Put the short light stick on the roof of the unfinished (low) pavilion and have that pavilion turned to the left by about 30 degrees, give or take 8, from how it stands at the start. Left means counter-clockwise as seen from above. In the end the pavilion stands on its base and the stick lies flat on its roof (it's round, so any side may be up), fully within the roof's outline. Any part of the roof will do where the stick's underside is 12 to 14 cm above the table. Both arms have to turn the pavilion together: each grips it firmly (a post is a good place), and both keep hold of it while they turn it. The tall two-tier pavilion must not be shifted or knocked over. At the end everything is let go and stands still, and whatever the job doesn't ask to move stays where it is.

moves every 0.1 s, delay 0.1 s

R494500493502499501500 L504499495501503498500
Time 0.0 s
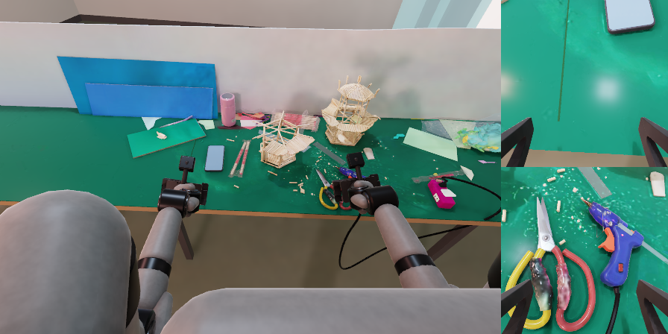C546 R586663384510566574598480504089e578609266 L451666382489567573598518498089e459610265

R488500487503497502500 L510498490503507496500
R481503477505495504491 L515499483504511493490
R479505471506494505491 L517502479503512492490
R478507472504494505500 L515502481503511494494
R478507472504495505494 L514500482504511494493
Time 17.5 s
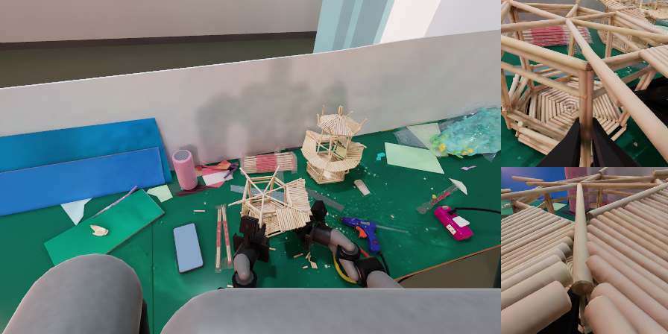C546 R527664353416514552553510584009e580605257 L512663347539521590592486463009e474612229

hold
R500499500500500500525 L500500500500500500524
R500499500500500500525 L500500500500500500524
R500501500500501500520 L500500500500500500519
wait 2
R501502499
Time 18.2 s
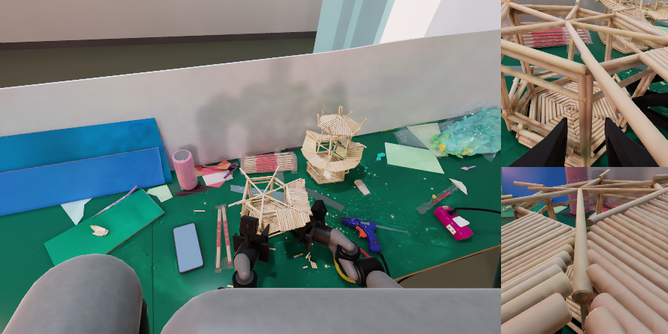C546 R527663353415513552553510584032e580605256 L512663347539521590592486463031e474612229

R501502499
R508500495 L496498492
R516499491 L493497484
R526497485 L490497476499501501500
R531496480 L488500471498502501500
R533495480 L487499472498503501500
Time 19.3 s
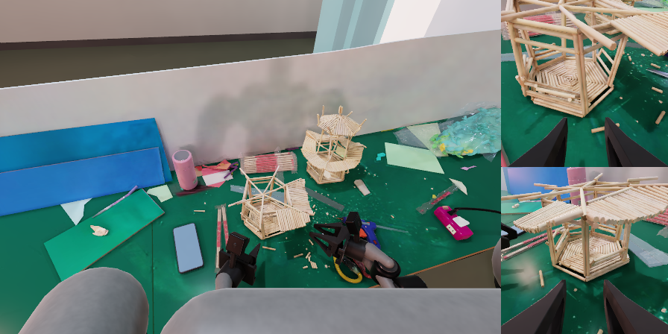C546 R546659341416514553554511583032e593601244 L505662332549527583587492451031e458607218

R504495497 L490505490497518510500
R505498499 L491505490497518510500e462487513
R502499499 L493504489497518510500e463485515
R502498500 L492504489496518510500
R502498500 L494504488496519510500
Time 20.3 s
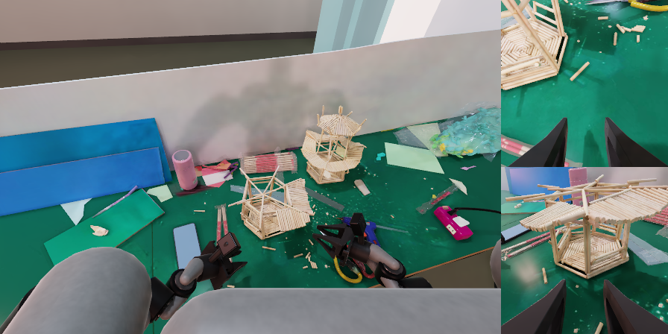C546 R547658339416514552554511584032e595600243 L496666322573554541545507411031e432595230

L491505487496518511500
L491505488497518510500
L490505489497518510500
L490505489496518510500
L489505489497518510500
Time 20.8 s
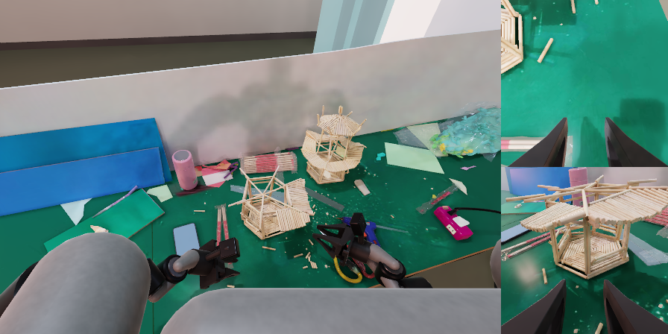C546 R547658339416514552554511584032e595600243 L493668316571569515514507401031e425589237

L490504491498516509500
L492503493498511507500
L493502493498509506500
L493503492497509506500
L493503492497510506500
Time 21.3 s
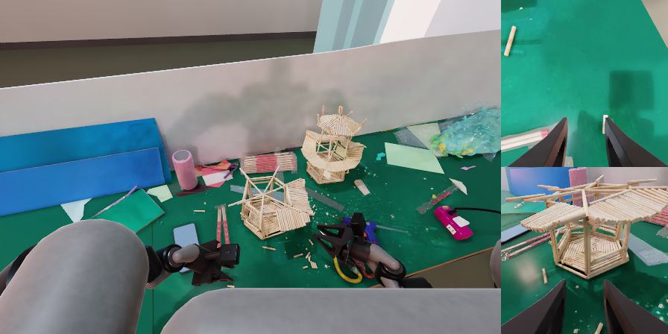C546 R547658339416514552554511584032e595600243 L489670312564577498492504400031e423586243

L493503495498508505500
L494502496499507504500
L495502495498507504500
L497502496498505503500
L498501498
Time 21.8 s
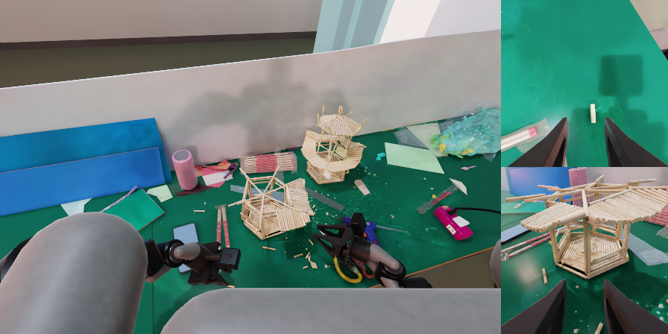C546 R547658339416514552554511584032e595600243 L487671310557581489480501402031e422585245

L499501498
L500501498
L500500498
L499500498
hold
hold
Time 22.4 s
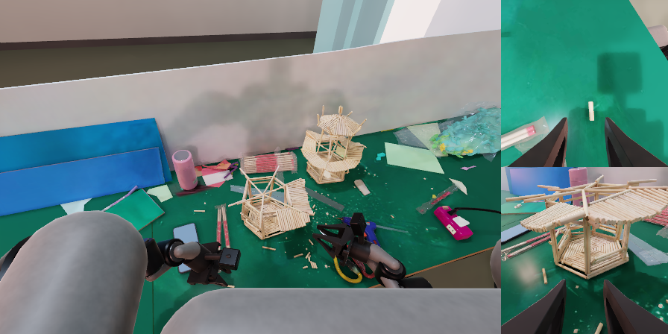C546 R547658339416514552554511584032e595600243 L487671310556582488479500402031e422585246

L501503498500499500500
L502505497
L503507497500498500500
L505507498501497500500
L505507498501497500500
L505508497500497500500
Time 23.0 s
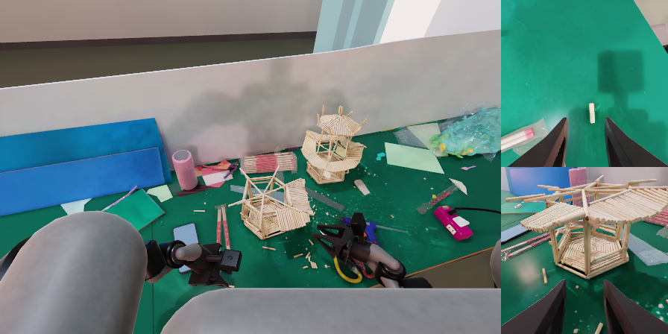C546 R547658339416514552554511584032e595600243 L488672309556582489480500402031e423586245

L504507498500496499500
L504507498500496500500
L504508498500497500500
L503505499
L501503500
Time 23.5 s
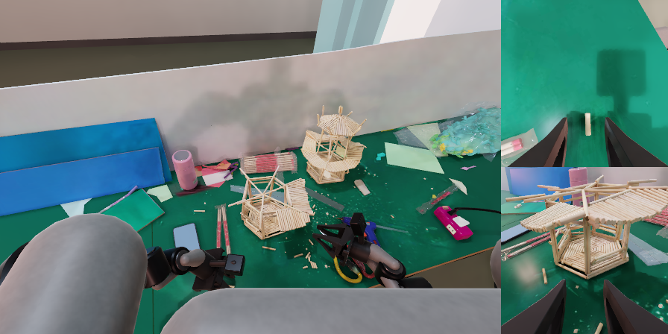C546 R548658339416514552554511584032e595600243 L489675308556582490483500401031e425588244

L501503500
L500504500
L501503500
L501503500
L502503500
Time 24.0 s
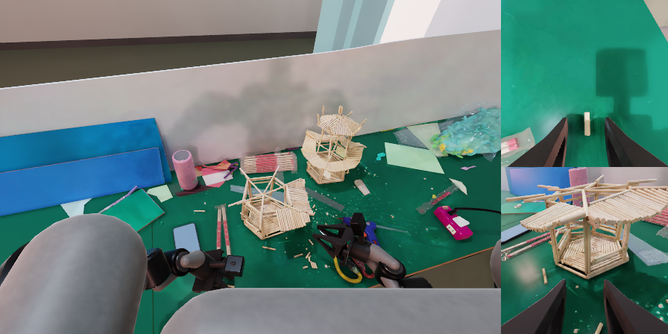C546 R547658339416514552554511584032e595600243 L489677308556582490484500401031e425588244

L502503501
L502503501
L502503501
L501503500
L500500500500500500500
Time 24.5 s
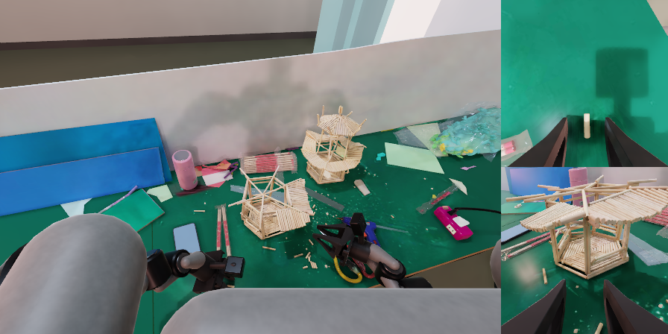C546 R547658339416514552554511584032e595600243 L489678308556582490483500401031e426589244

hold
hold
hold
L501502499500500500483
L501502499500500500483
L500502499500500500476
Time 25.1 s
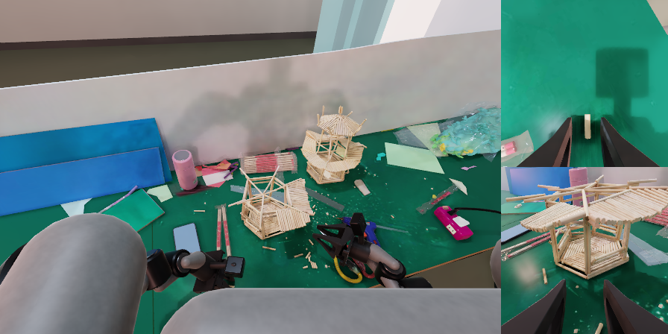C546 R547658339416514552554511584032e595600243 L489678308556582490483500401018e426589244

L499501499500500500486
L499502499
L499502499
L499502499
L500495500
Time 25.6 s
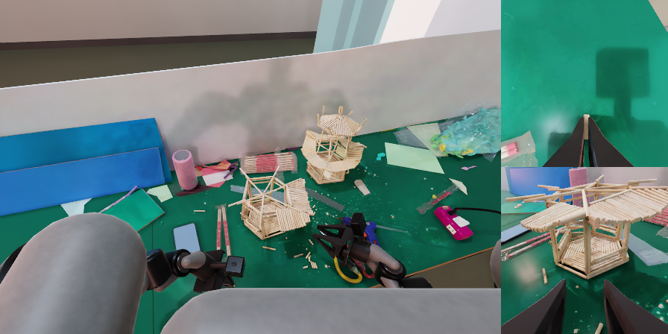C546 R547658339416514552554511584032e595600243 L489678308556582491483500401003e426589244

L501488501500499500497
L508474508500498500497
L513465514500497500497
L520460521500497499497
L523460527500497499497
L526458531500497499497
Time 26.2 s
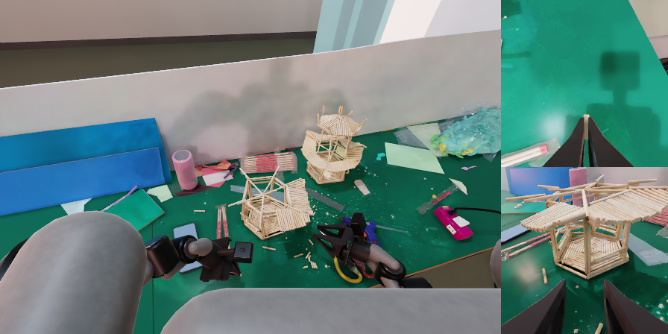C546 R547658339416514552554511584032e595600243 L495666313556583492488499401003e425587246

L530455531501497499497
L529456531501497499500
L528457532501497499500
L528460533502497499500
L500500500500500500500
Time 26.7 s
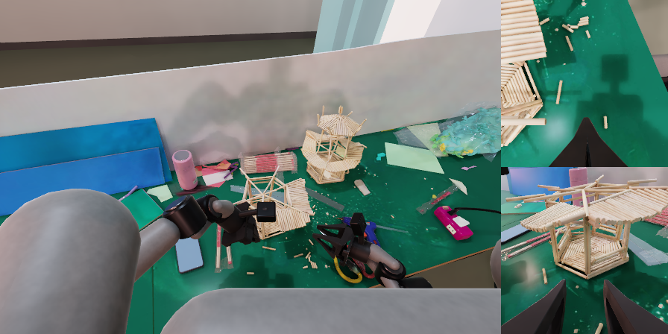C546 R547658339416514552554511584032e595600242 L508647327557582495494498400000e429589256

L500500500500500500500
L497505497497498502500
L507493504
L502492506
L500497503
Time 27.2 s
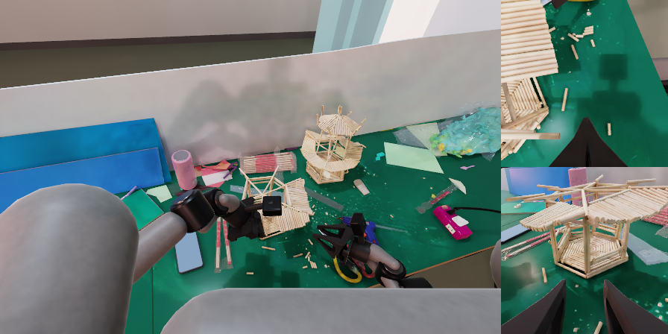C546 R548658339416514552554511584032e595600242 L510646328557582495495497400000e431590258

L500497502
L500497502
L490496492501499499519
L481495483502498499519
L478513480502497500525
L483532478500498500512
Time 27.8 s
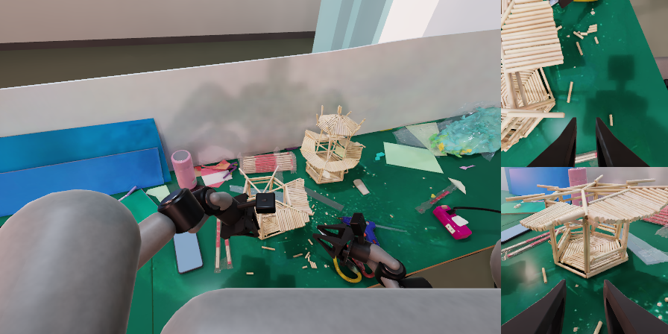C546 R548658339416514552554511584032e595600243 L505643327557582500496502400019e427588254

L490528484499498499506e493495489
L493527492e498498496
L494527498
L497527498
L500522498
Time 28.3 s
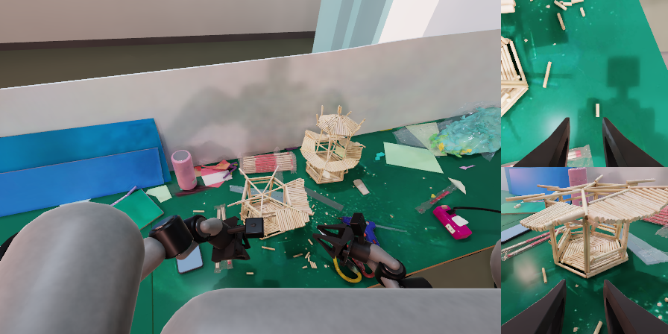C546 R548658339416514552554511584032e595600243 L500657321557582500498501400027e426588249

L501515498
L501512497
L500511499
L500513498
L500511498
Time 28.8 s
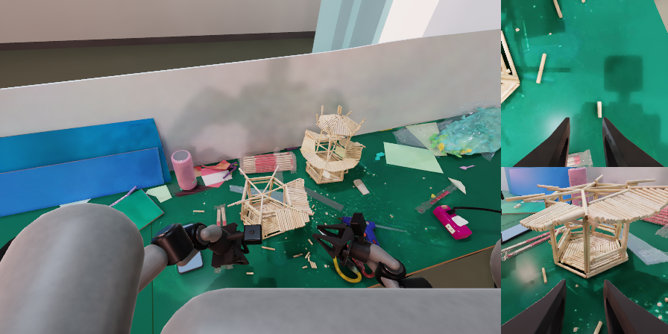C546 R548658339416514552554511584032e595600243 L499664321557582500498502400027e428590249

L501509498
L501509499
L501509498
L501508498
L501506498
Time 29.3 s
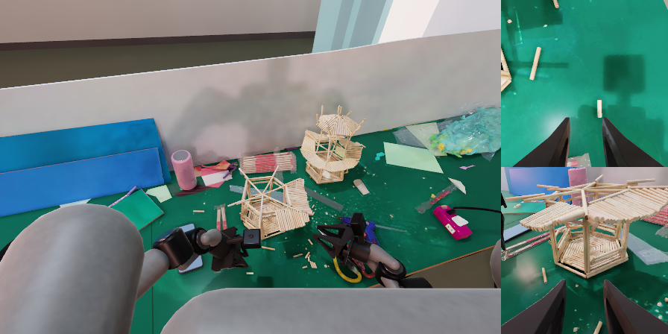C546 R548658339416514552554511584032e595600243 L499668320557582500498501400027e429591248

L501503499
L501501499
L501501499
L501501499
L501501499
L501501498
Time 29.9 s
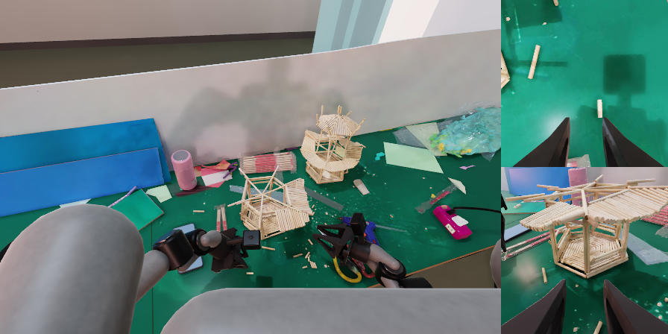C546 R548658339416514552554511584032e595600243 L499669320557582500498502400027e429592248

hold
hold
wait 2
L502503499
L503505498
L503506497500499500500
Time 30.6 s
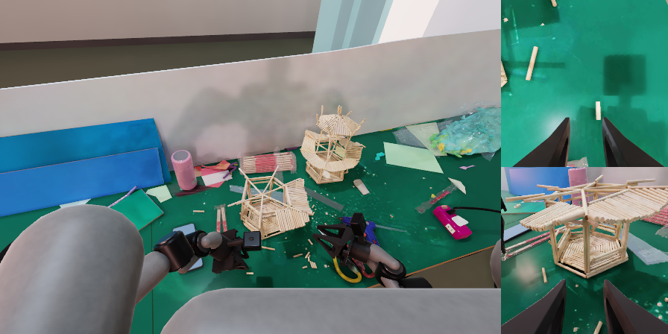C546 R548658339416514552554511584032e595600243 L500670320557582500498502400027e430592248

L504505497
L504506497
L503507497
L503506498
L504506498
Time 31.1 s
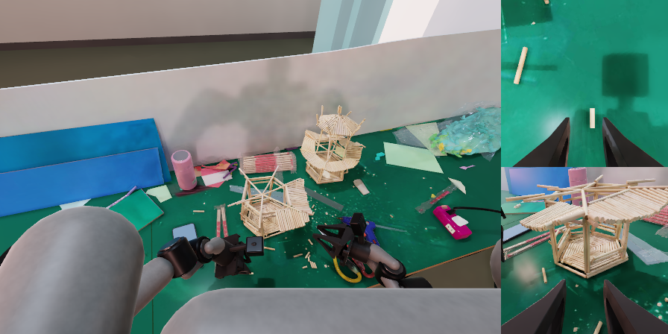C546 R548658339416514552554511584032e595600243 L501673318558582501499502400027e431593247

L504506497499499500500
L504506497
L503505498
L502504499
L500503500
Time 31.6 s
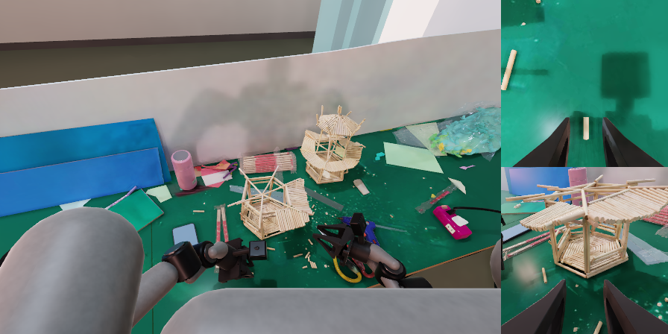C546 R548658339416514552554511584032e595600243 L503675317558582500500501400027e433595247

L499503501
L500503501
L500503501
L500502501
L500503501
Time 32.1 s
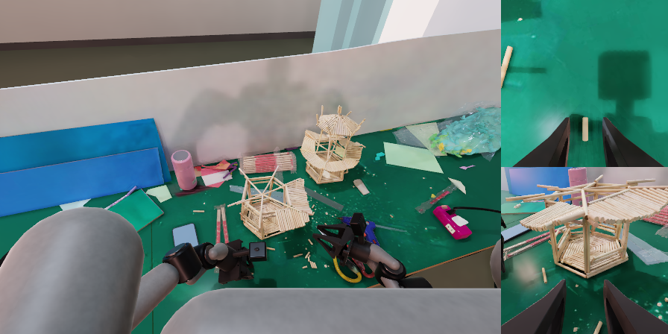C546 R548658339416514552554511584032e595600243 L503677316558582500500501400027e433595247

L500503501
L500502501
L500502501
L500503501
L500503501
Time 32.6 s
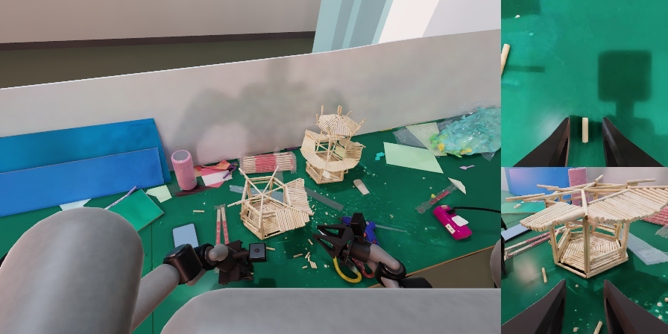C546 R548658339416514552554511584032e595600243 L503678316558582500500501400027e434596247

L500500500
hold
hold
hold
L500501500500500500486
L500503500500500500486
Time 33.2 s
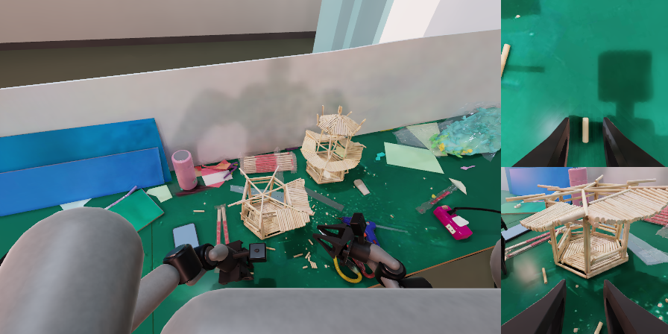C546 R548658339416514552554511584032e595600243 L503678316558582500500501400025e434596247

L500502501500500500478
L499500500500500500486
hold
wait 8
L500493501
L501486502
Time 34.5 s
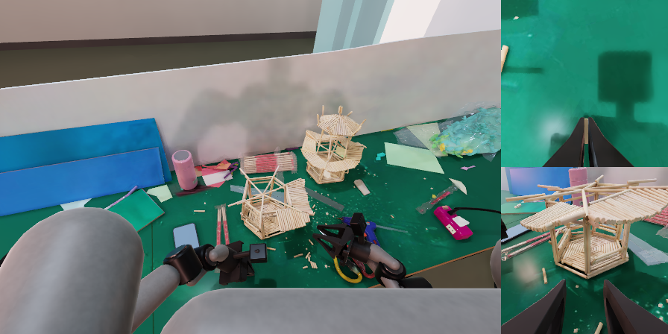C546 R548658339416514552554511584032e595600243 L503678316558581500499501400003e434596247

L505470506
L509458511500499500497
L513450514
L514447518499500500497
L515446520
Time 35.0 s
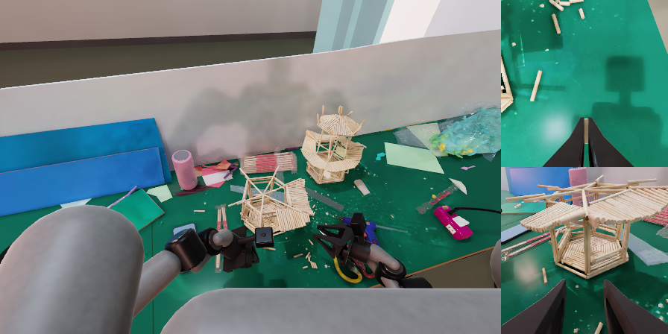C546 R548658339416514552554511584032e595600243 L507661320558582502502501400003e431593249

L516446521500500500497
L520452524500499499497
L524458527e510494534
L526474529e516496536
L525487531
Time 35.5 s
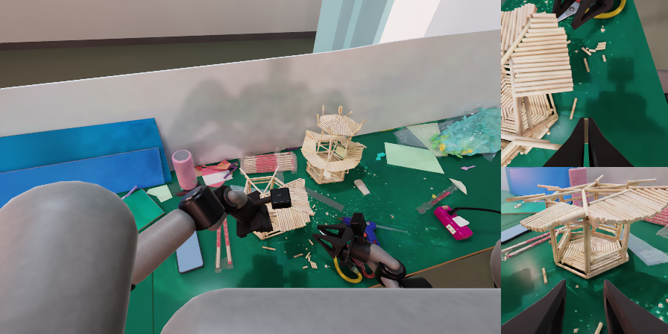C546 R548658339416514552554511584032e595600243 L516640331558582503504501400003e433591260

L523494529500499500497
L525495528
L526497529
L526496531
L517493520
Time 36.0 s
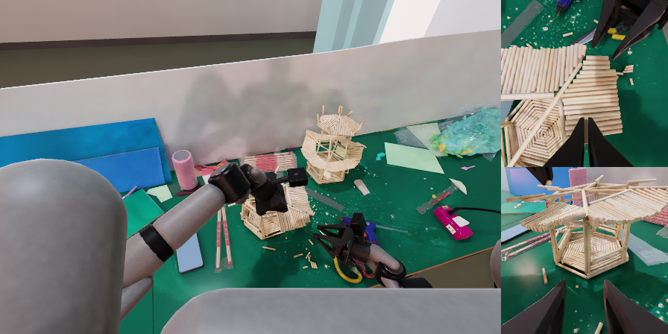C546 R548658339416514552554511584032e595600243 L526640346558582503507499400003e444592273

L517493515
L516497515500501500497
L517497517
L516494515
L512495512
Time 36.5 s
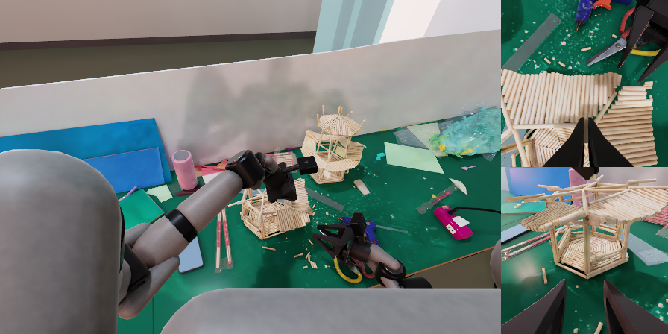C546 R548658339416514552554511584032e595600243 L533640354558581504507500400003e453591281

L509496509
L508496507
L507497507
L506496507
L506496506
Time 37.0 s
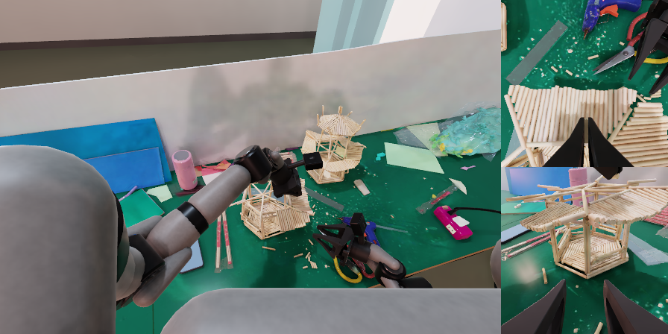C546 R548658339416514552554511584032e595600243 L537640358558581504507500400003e457591284

L506496507500500500497
L505496506
L503496504
L501496503
L500496503
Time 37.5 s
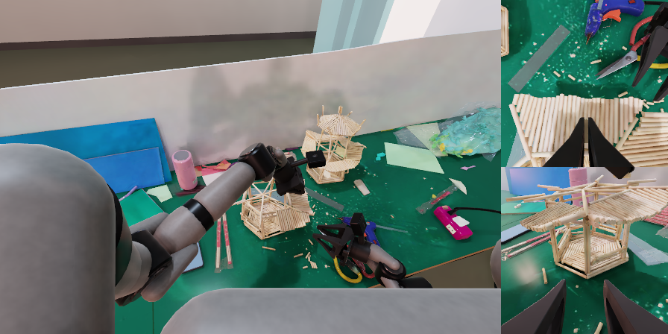C546 R548658339416514552554511584032e595600243 L539640359558581504507499400003e460590285

L500496503
L500497502
hold
hold
hold
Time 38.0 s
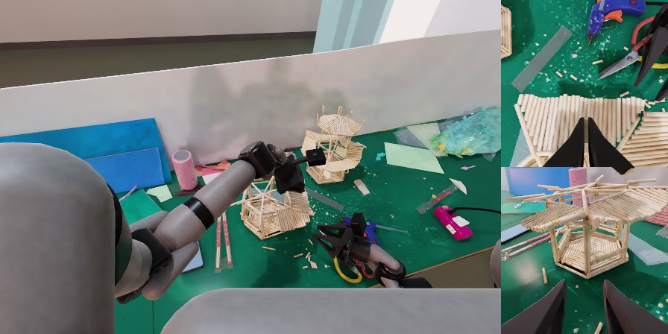C546 R548658339416514552554511584032e595600243 L539639360558581504507500400003e460590286

hold
L501504499
L501508499
L501510499
L501508499
L501508500
L501509500
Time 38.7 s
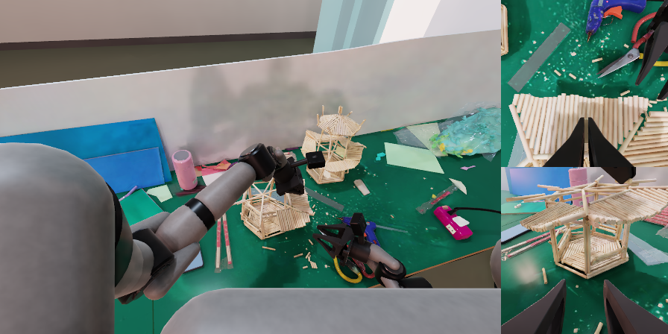C546 R548658339416514552554511584032e595600243 L539642360558582503506499400003e460590286

L501509500
L501506500
L501503501
hold
hold
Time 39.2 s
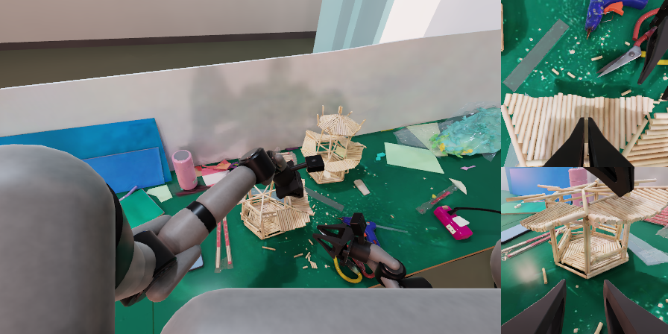C546 R548658339416514552554511584032e595600243 L539645360558582503506499400003e461591285

hold
L500500501501500500514
L500500500500500500513
L500500500500500500511
hold
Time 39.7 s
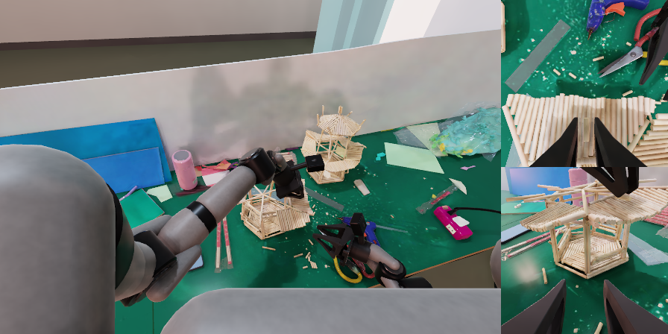C546 R548658339416514552554511584032e595600243 L539645360558582503506500400014e461591285

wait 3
L500496499
L499491500
L494479499
L487470498
L480465497
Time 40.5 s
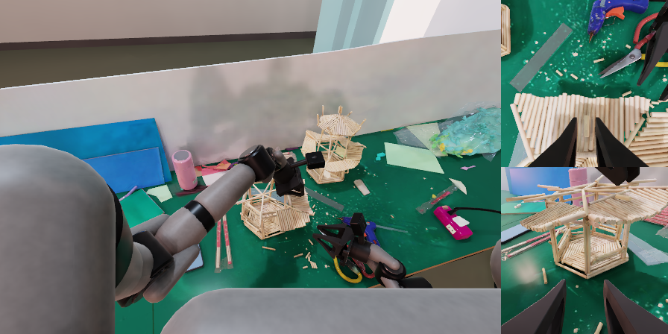C546 R548658339416514552554511584032e595600243 L538640360558581504507501400015e459590285

L475462498
L478471499
L485482498
L494493496
L498497496
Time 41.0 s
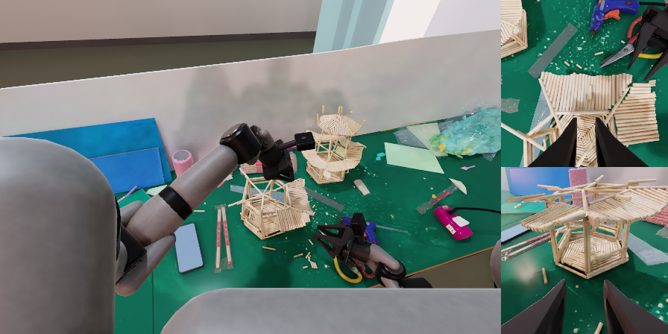C546 R548658339416514552554511584032e595600243 L529626361557582505507502400015e451586285

L499499497
L499499496
L500499498
hold
hold
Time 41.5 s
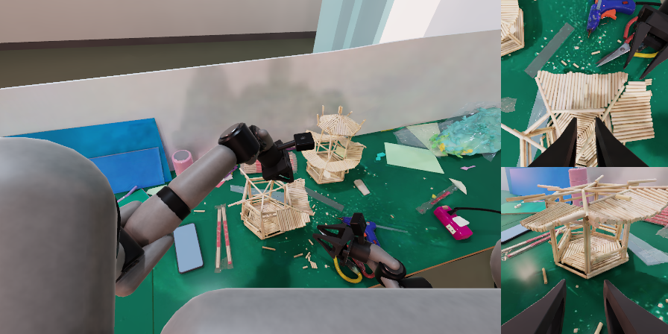C546 R548658339416514552554511584032e595600243 L529626360558582504506500400015e450586285

hold
hold
hold
hold
hold
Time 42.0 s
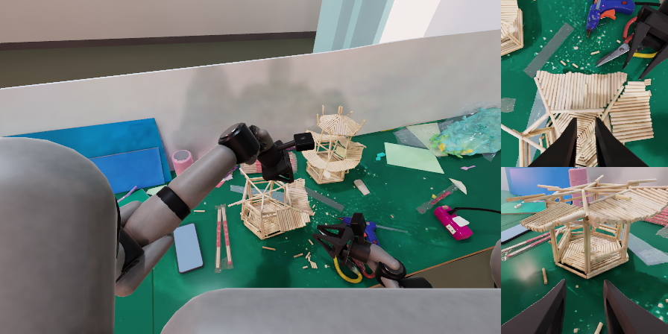C546 R548658339416514552554511584032e595600243 L529626359558582504506500400015e450586285

hold
hold
hold
hold
hold
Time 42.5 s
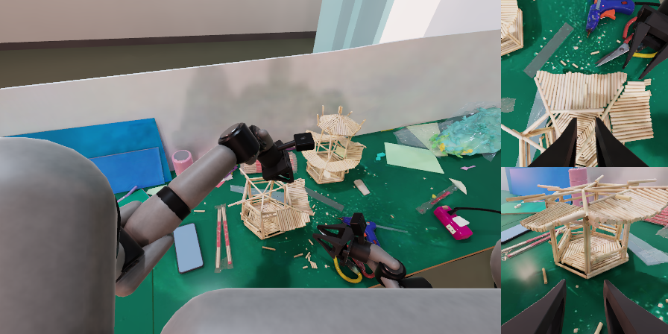C546 R548658339416514552554511584032e595600243 L529626359558582504506500400015e450586285

done
